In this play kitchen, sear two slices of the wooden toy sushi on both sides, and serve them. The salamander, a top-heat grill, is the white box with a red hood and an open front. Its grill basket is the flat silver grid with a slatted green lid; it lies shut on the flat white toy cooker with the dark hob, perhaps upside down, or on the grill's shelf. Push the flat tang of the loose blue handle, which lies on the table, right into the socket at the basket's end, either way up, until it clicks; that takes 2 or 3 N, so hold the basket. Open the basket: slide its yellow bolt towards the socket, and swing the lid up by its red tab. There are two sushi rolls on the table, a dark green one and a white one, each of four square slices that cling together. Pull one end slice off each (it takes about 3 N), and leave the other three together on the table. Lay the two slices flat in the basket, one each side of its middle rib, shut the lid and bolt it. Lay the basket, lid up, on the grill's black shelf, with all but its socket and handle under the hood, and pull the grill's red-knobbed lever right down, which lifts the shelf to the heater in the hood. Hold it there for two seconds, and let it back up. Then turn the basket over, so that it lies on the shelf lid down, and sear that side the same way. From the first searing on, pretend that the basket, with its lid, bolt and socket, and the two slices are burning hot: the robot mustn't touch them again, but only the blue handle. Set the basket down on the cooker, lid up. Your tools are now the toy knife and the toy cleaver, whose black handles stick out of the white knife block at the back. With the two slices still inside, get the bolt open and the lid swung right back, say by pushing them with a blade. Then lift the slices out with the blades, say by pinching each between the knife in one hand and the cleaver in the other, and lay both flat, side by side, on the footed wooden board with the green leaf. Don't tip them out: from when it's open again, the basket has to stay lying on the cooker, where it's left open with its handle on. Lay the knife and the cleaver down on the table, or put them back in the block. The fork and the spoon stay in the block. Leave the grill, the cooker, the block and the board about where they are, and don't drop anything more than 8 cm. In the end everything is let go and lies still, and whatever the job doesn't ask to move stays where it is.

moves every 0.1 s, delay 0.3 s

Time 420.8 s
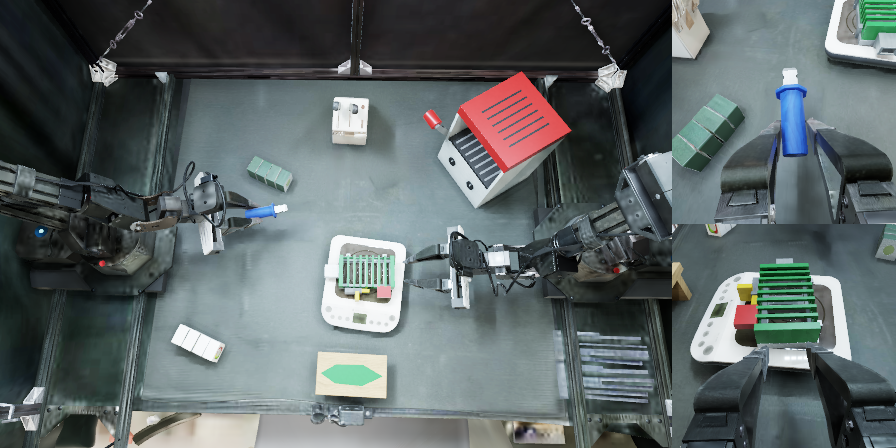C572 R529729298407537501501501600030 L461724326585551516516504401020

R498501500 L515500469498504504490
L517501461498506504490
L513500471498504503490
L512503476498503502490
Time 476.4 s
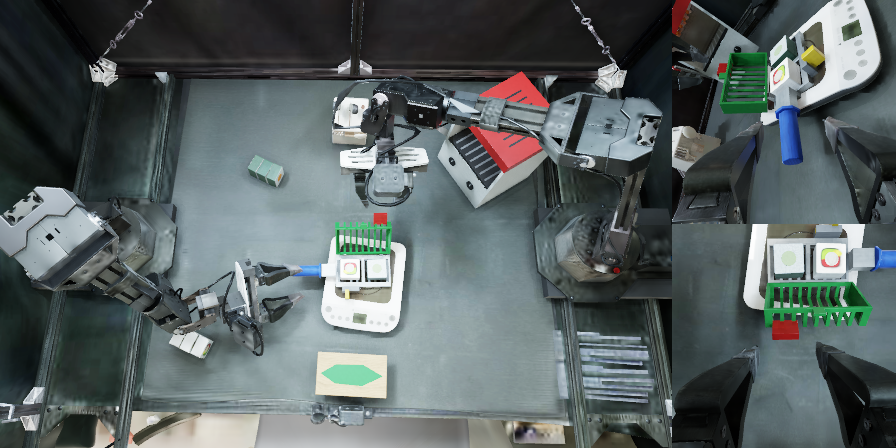C572 R518713327502586449400501498046 L482727294592527528500572430051

L505506509
L504506508
L504505508
L505505507
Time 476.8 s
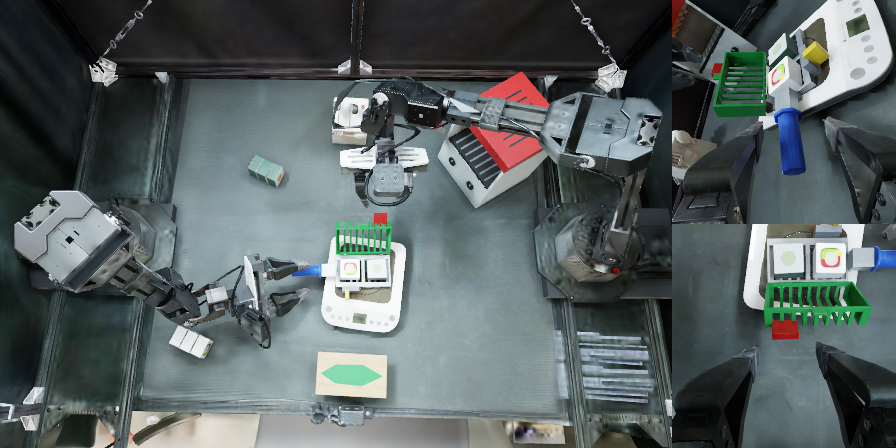C572 R518713327502586449400501498046 L485729297593527527500572430051

L505504507
L503502506
L502500503
L501499503500499500460
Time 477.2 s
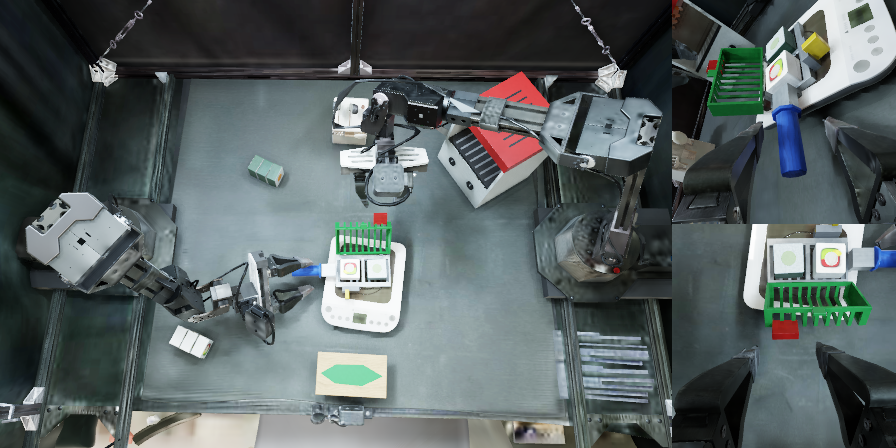C572 R518713327502586449400501498046 L486731298592527527499572431051

L501499503500499500460
L501499502500499500463
L501499502499500500480
L501499502499499500480
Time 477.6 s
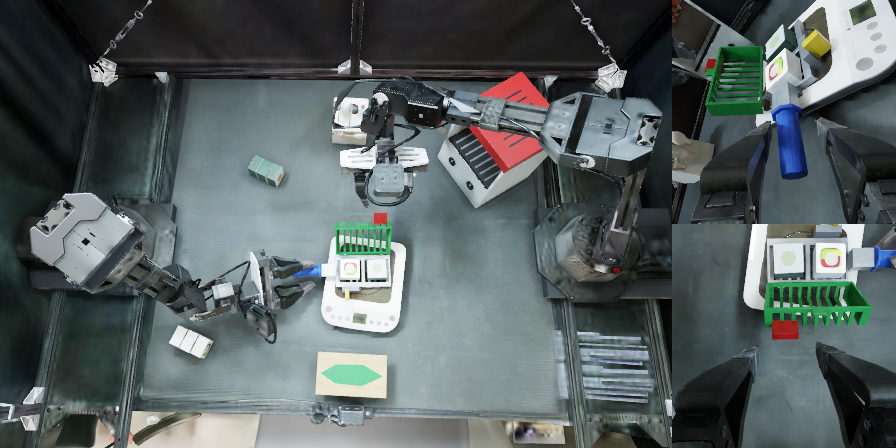C572 R518713327502586449400501498046 L487732299592527527499572431029

L500500502500499500480
hold
hold
hold
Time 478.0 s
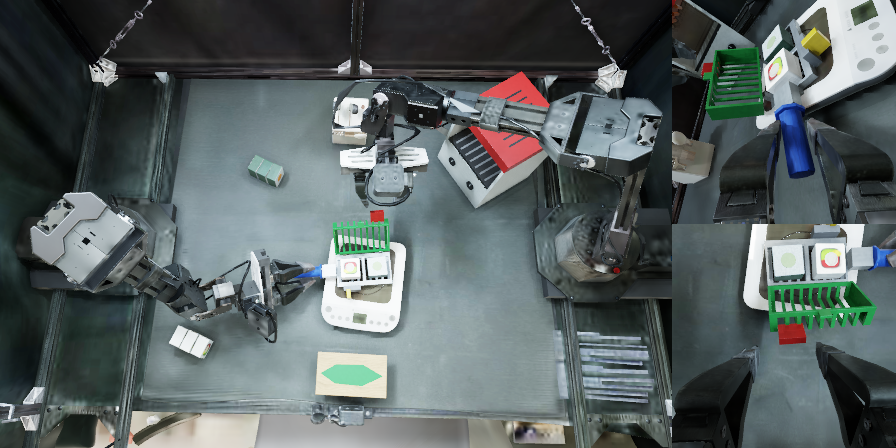C572 R518713327502586449400501498046 L487732299592527527499572431021

hold
R499505496500498499500
R498512493500497498500
R497518491500496497500
R497523488500495496500
R499517491500496497495
R500511494500498498495
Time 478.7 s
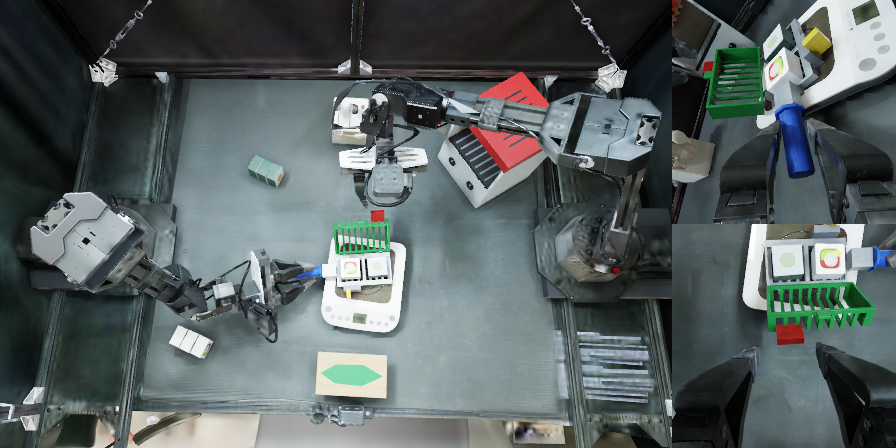C572 R518714326503586449400501497046 L487732299592527527499572431021

R500508498500499499495
R501507498500499499495
R501507498500499498495
R502507498500499498495
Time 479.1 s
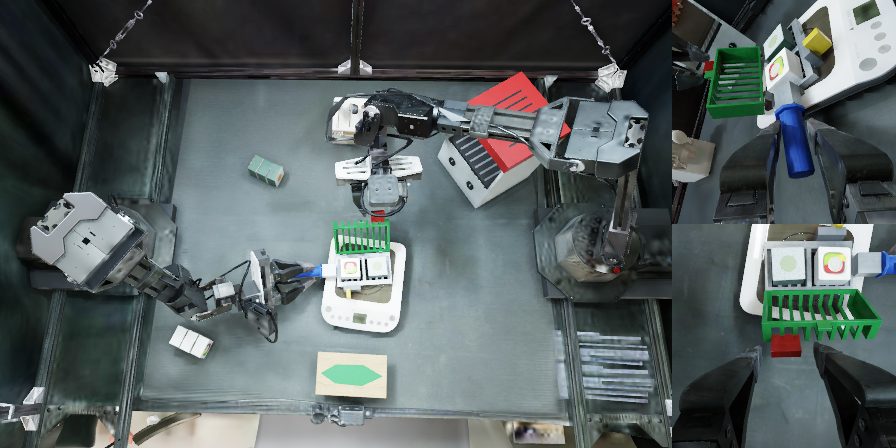C572 R517718324505586449400503494041 L487732299592527527499572431021

R502505498500499498495
R500503498500500499495
R500502499500500500495
R500501499500500500495
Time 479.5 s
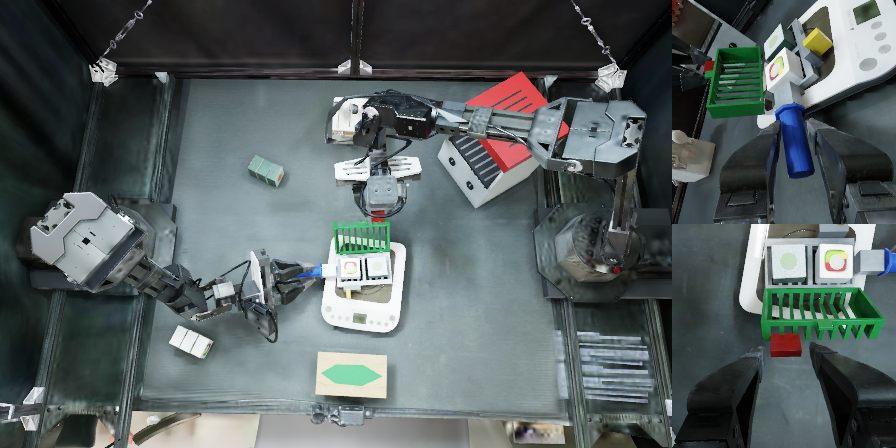C572 R517719324506586449400503494035 L487732299592527527499572431021

R501501499500500500495
R501500499500500500495
R500500499499500500495
R500500498499500500495
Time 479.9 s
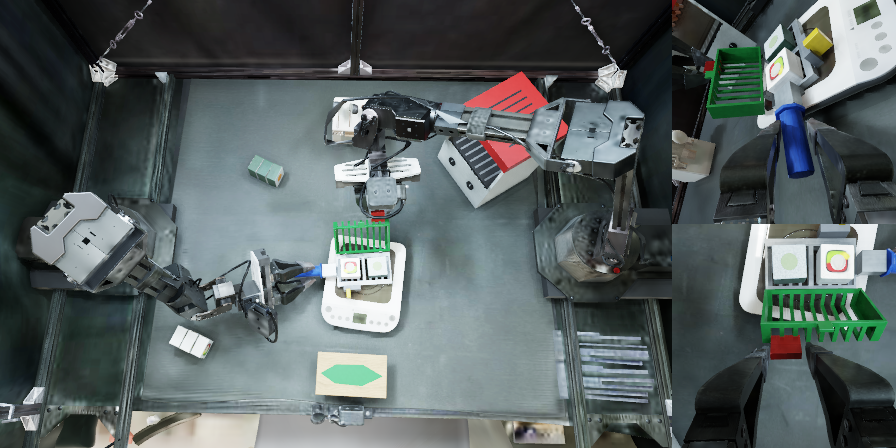C572 R517719324507586449400504493028 L487731299592527527499572431021

R500500499499500500495
R501500499499500500495
R501492488507500500508
R501484478514500501500
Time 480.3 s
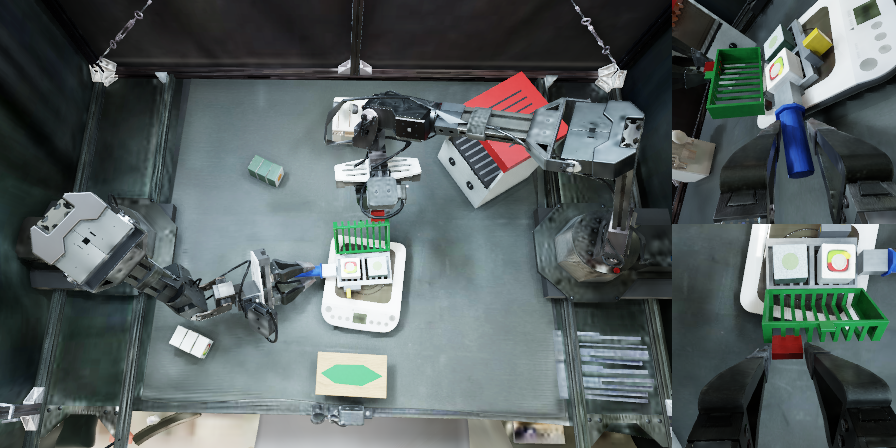C572 R517719324507586450400504493026 L487731299592527527499572431020

R502481466520498502500
R501481459521497503500
R502488456521496503500
R502496457521496503500
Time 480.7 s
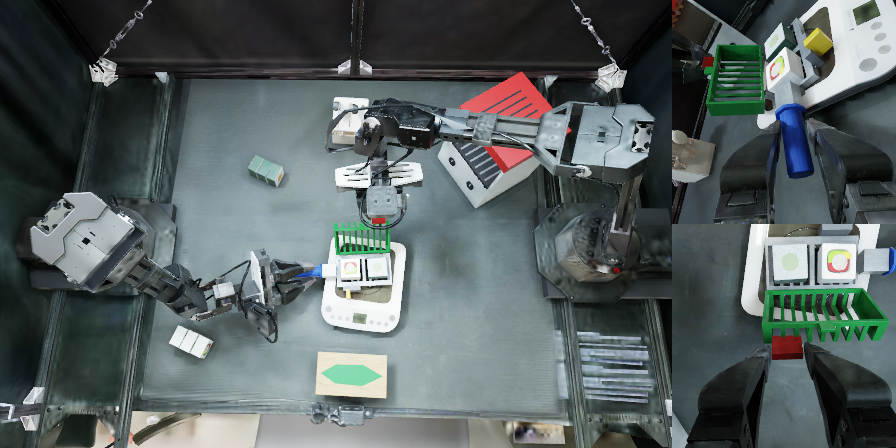C572 R518717321507590458400506496026 L487731299592527527499572431020

R503505461521497503500
R502510465521497503500
R502517470522497503500
R503522475522497503500
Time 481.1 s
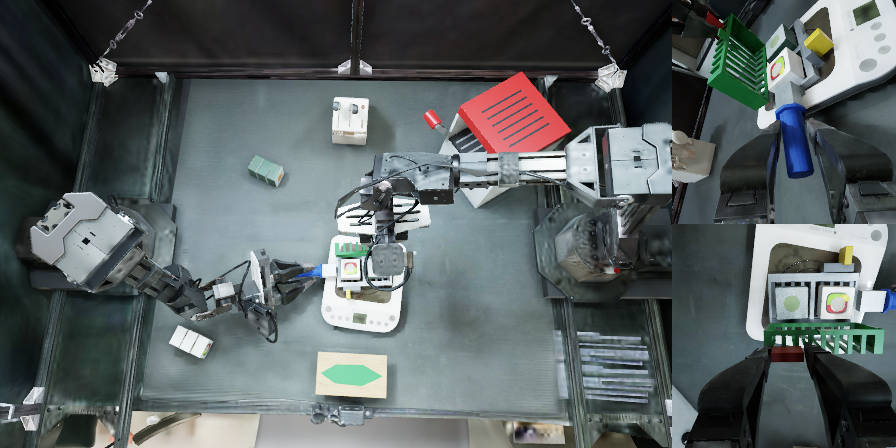C572 R518714306506598481400505495026 L487731299592527527499572431020

R503526480520497502500
R502527485518497502500
R502526492516498501500
R501525495514498501500
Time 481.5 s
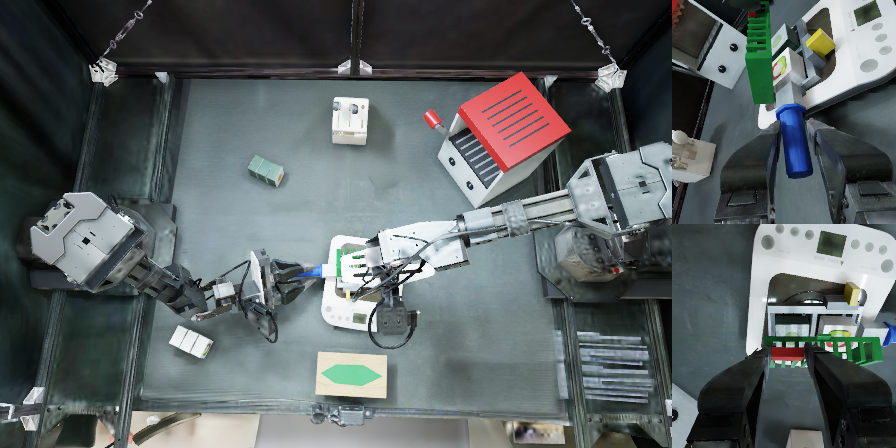C572 R519720295504600506400504495027 L487731299592527527500572431020

R501516499509498500500
R500507501505498500500
R500503503503499500518
R500502503502499500518
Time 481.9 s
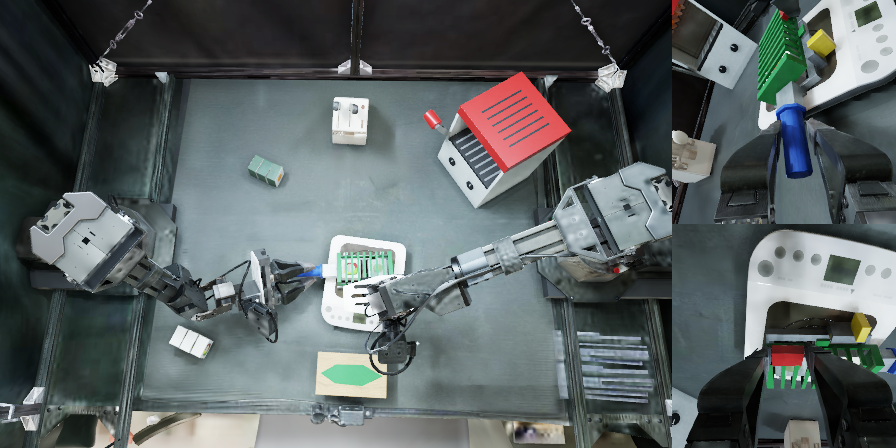C572 R519728291502598522400503495027 L487731299592526527500572431020

R500501503502499500511
R499500503
R499500503
R500500502
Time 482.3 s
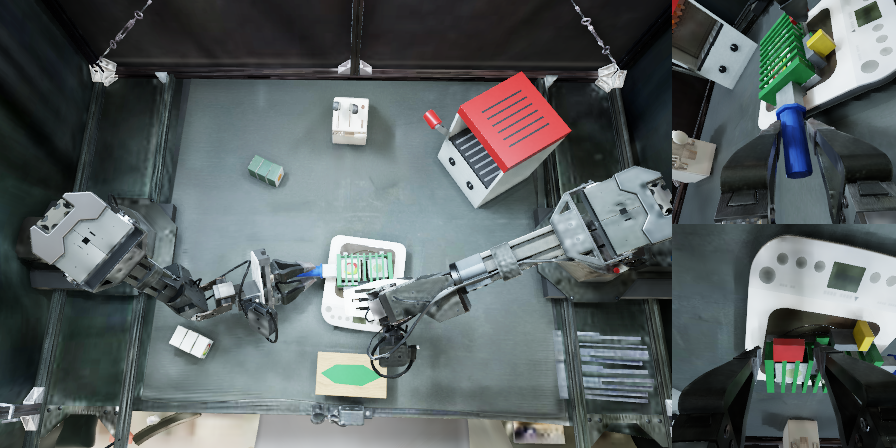C572 R520729290502597524400504494043 L487731299592527527500572431020

hold
R493483495
R486467489
R476471487499500501495
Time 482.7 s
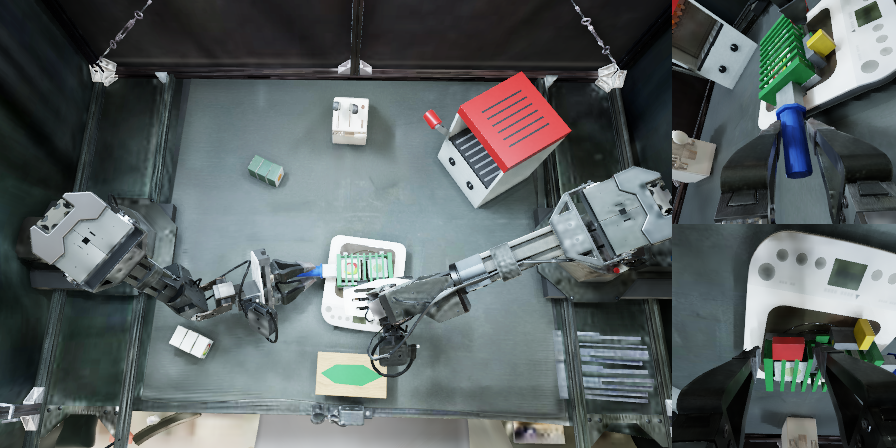C572 R519729291502597525400504493044 L487731299592527527500572431020

R474485489499500502495
R476495493499500501495
R478495494498499501495
R481495496499499501495
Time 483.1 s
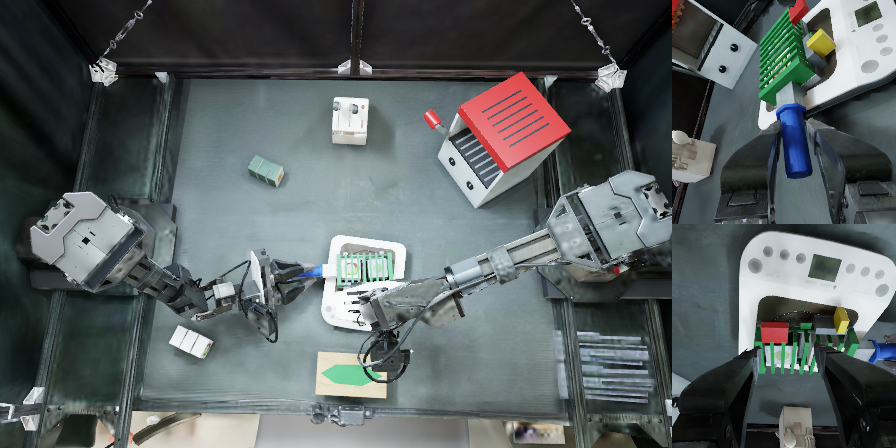C572 R515723288503597526400505494041 L487731299592527527500572431020

R484496497499500502495
R486496498499500502495
R486495499499500502495
R487495499
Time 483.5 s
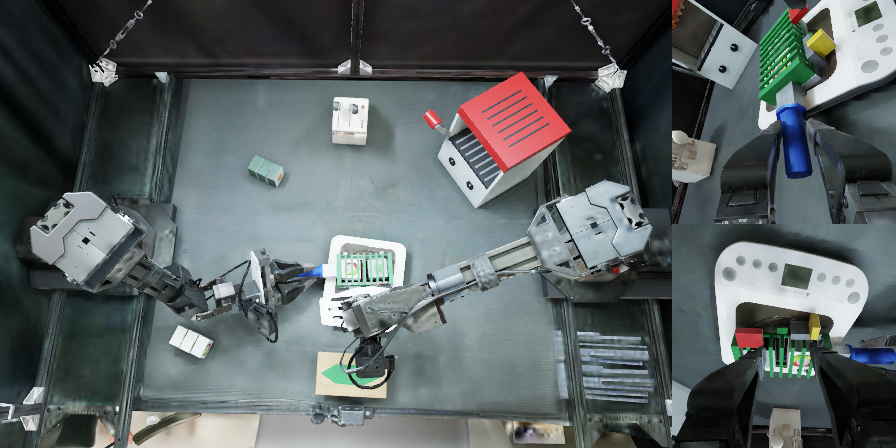C572 R510723286503597526400505494034 L487731299592527527500572431020

R487495499
R489495500
R491494501
R493494501
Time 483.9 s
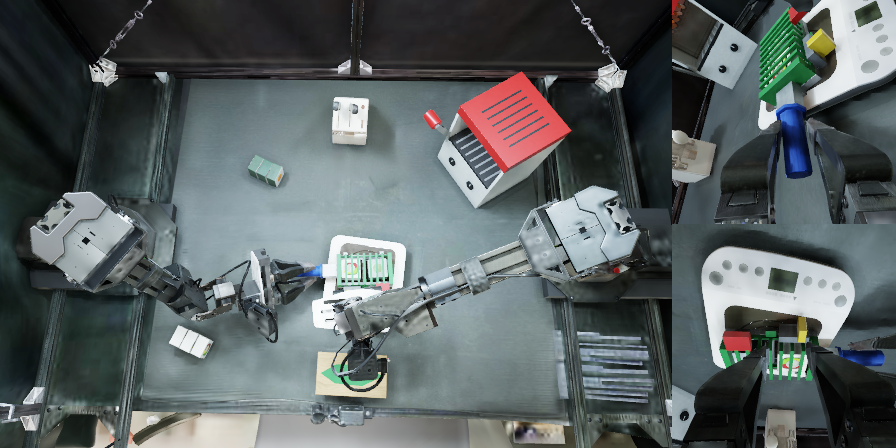C572 R507723285503597525400505494029 L487731299592527527500572431020

R494494502
R494494502
R494494502
R496495502
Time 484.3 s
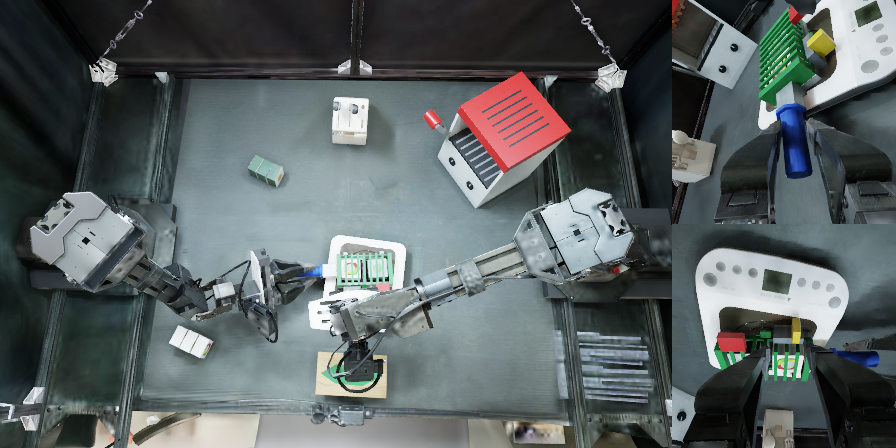C572 R505723285503597526400505494029 L487731299592527527500572431020

R498497500
R499498500
R499498499
R499498499
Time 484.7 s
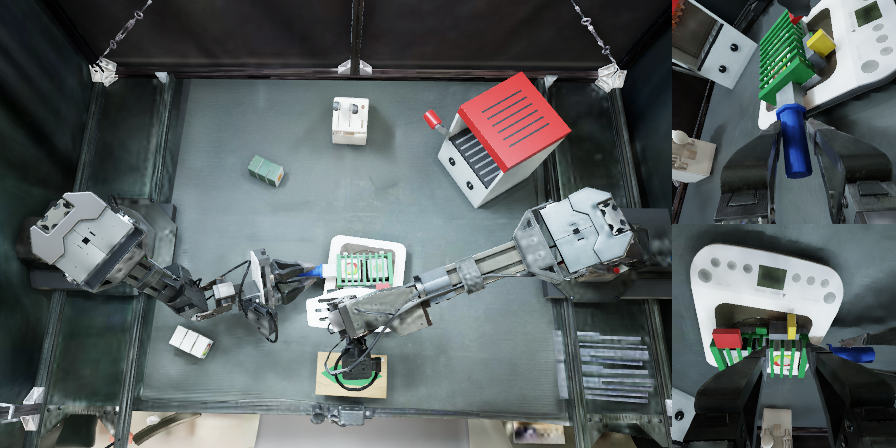C572 R504722286502597525400504494029 L487731299592527527500572431020

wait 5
R500512502499502502500
R499523503499504504500
R501529506500504502500
R503530508
R504523507
R505516505
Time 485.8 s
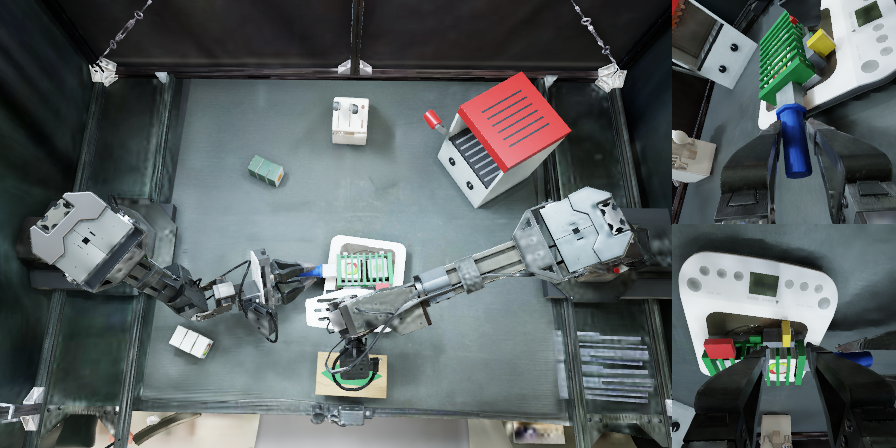C572 R503725285499597523400500495029 L487731299592527527500572431020

R510510504
R515508503
R518506504
R517500502
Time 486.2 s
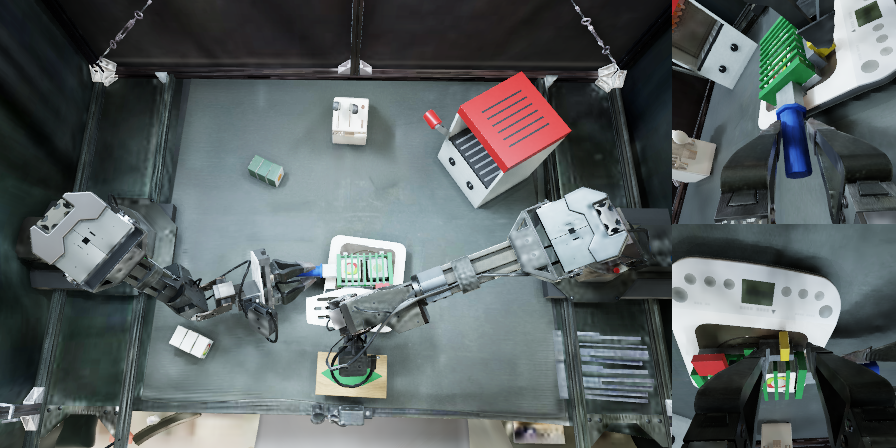C572 R503730286498597523400499496029 L487731299592527527500572431020

R517498501
R517498500
R513499500
R508498500
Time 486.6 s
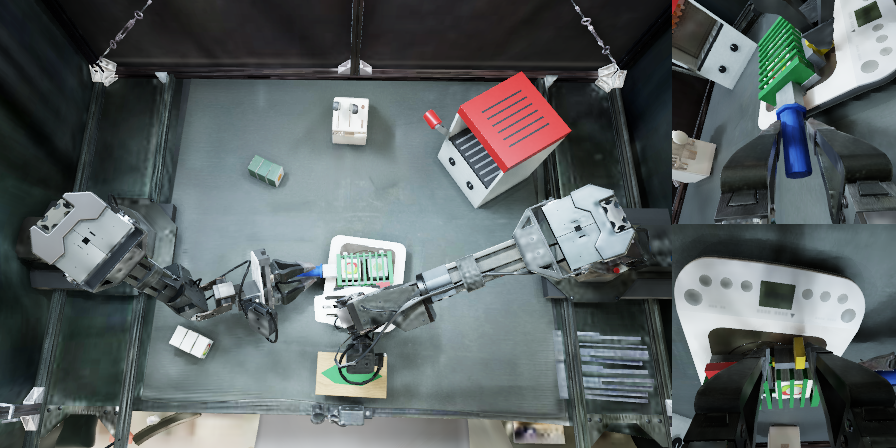C572 R507733288500597524400500497029 L487731299592527527500572431020

R503479496
R499460492
R499465492
R499478492
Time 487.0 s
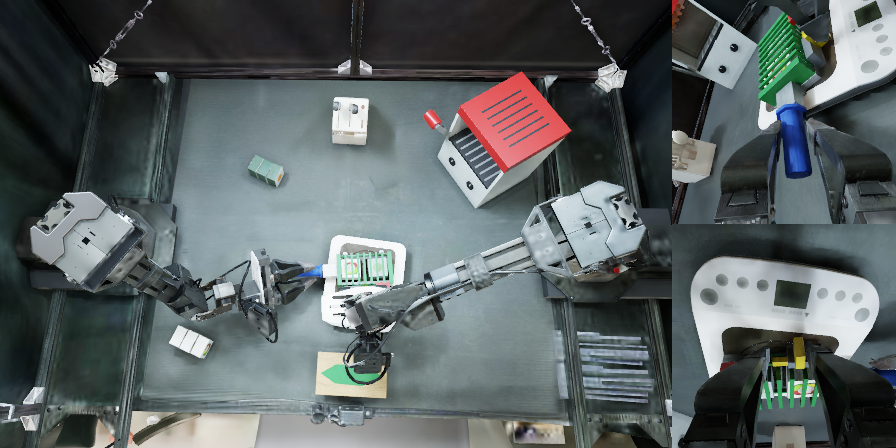C572 R510732288500597524400500497029 L487731299592526527500572431020

R498492495
R498496497
R498496497
R498497498
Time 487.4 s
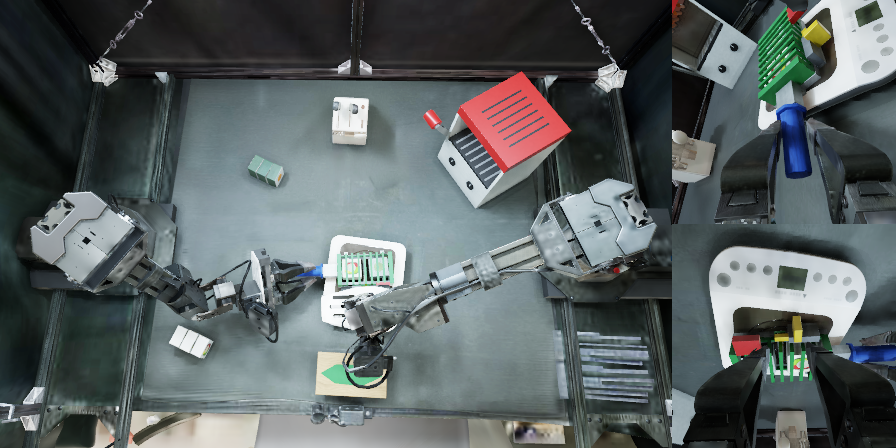C572 R510724286501597525400501498029 L487731299592527528500572431020

R499497498
R500498498
R500499498
hold
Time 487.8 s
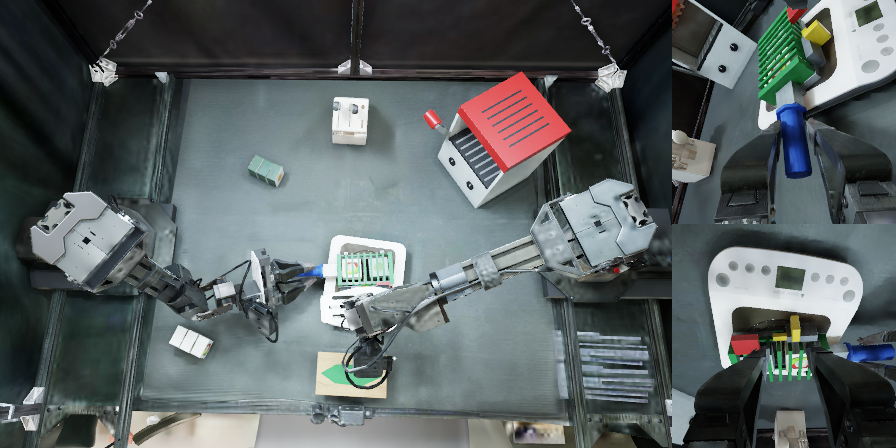C572 R510723286500597524400501498029 L487731299592527528500572431020

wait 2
R500479501
R500460500
R509460521498507499500
R518470542497513498500
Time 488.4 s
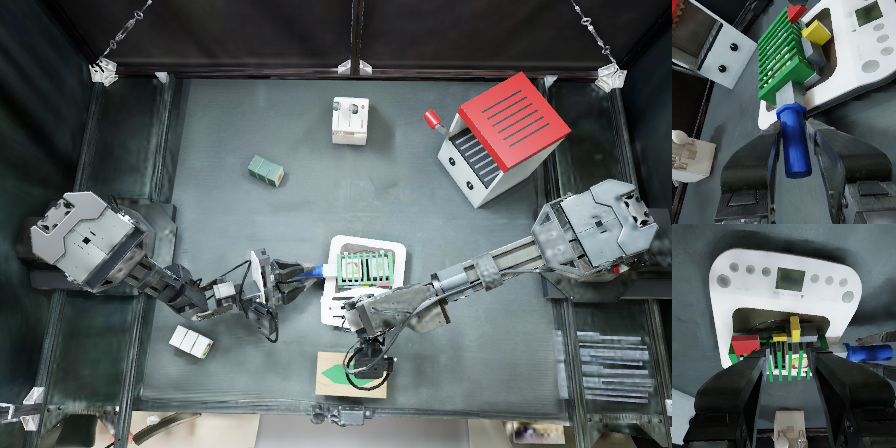C572 R510722286500597524400501497029 L487731299592527528500572431020

R523480559496518497507
R526485567496521496507
R528487564495522497508 L500494500
R529488560495522498500 L500488500
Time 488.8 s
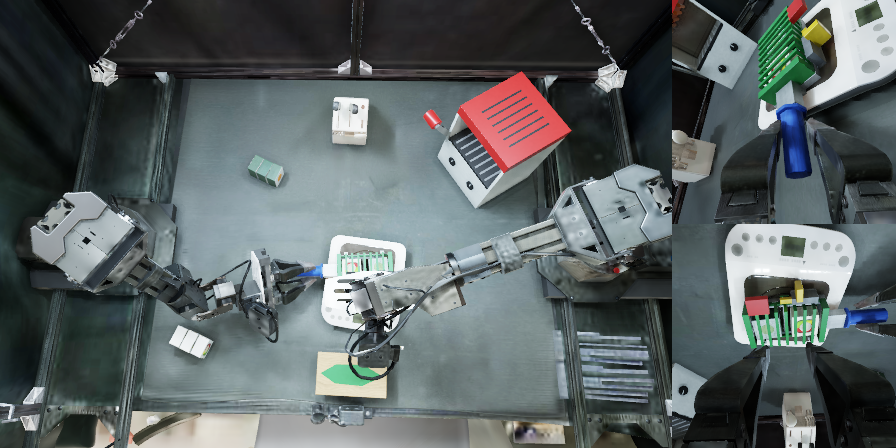C572 R513709292501598521400500505030 L487731299592527528500572431020

R529489559495523499506 L500482500
R530489560495524499500 L501478499
R530490560495524499506 L514473509499495497490
R530489561494525500500 L526470518500489496490
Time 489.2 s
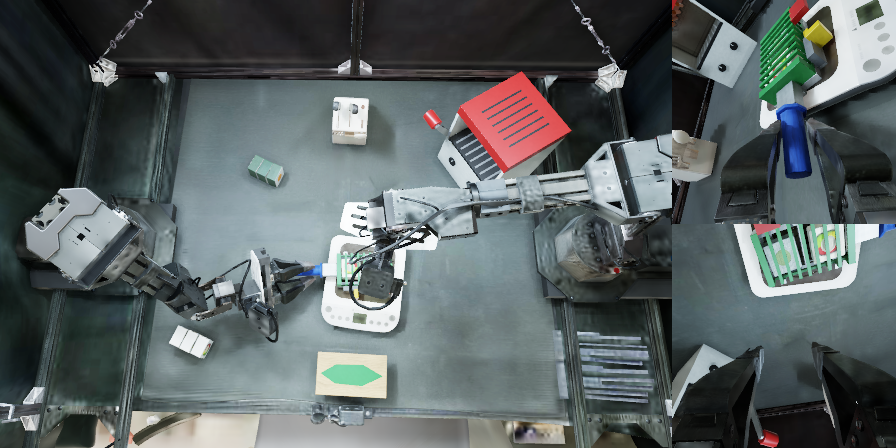C572 R521701314506599514404502529040 L487730300592528528499573431020

R530489560494526501506 L536469526499484494490
R529490559495526502500 L540468529499483494490
R528490558495526503506 L541467528499484495490
R528489558495526504500 L540469529499484496490
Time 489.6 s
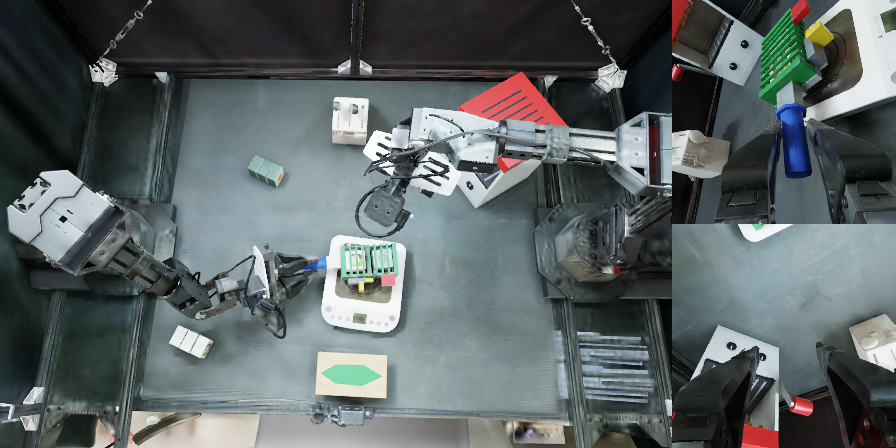C572 R530695335506600506416501554047 L490725303589528535502574433020

R527488559496525505505 L541472530498485496490
R525486560497525505500 L541475530498485497490
R516492539498517503500 L542476532498486498490
R507500518498509501500 L542476531498487498490
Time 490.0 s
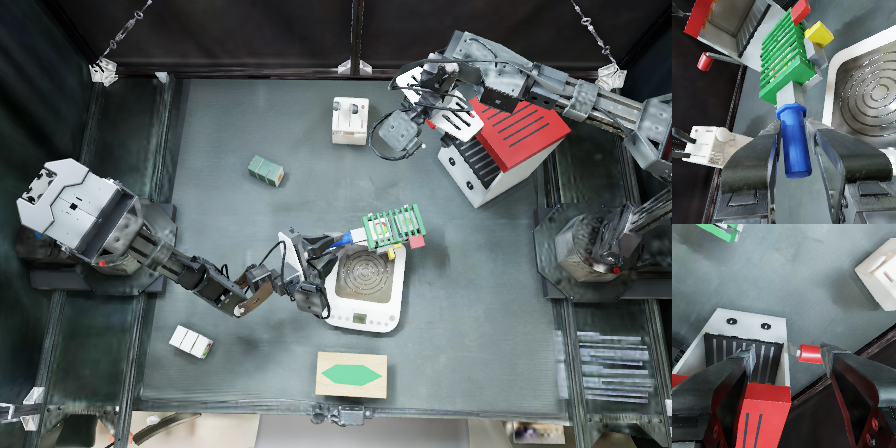C572 R540689355501600500435500576054 L503717313582527551516575436020

R499505503 L542476532497488498490
R498506501 L542478533497488499490
R499506501 L529481523498492498490
R499506502 L517483512498496496490
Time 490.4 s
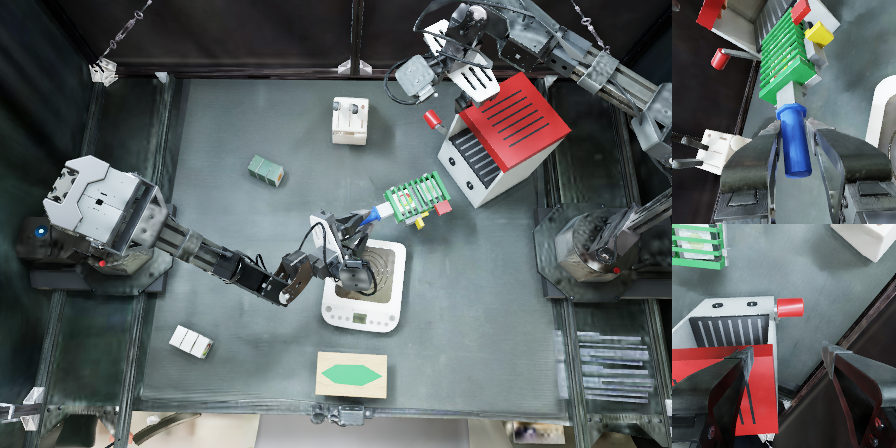C572 R546685367496600499449499586056 L515713323572529563524575438020

R500506502 L509485504499499496490
R500506502 L508485501500500496490
R500505501 L507485501501500496490
R500503501 L507485501501500496490
